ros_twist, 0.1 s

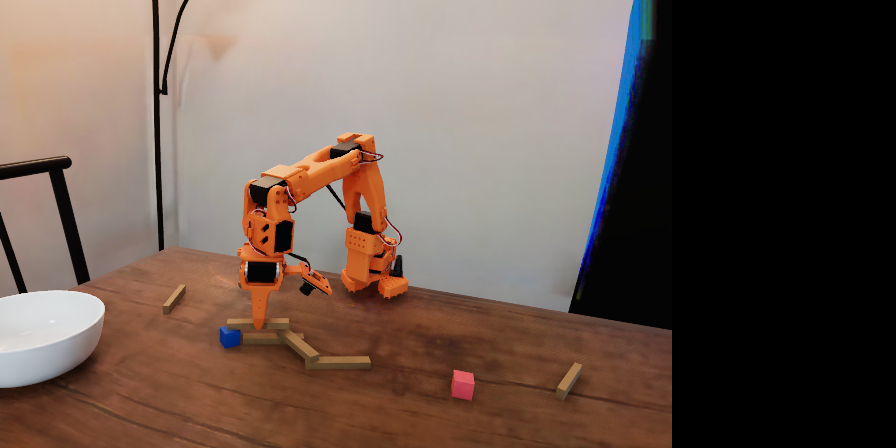R 207 -102 33, -1 -1 -100, -92 -40 1, 12. Camera 635 88 275, -94 -23 -24, -26 96 8

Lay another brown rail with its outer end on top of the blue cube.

twist: {linear: {x: 0.005, y: -0.004, z: 0.006}, angular: {x: 0.01, y: 0.02, z: 0.00}}
gripper: {position: 0.026}
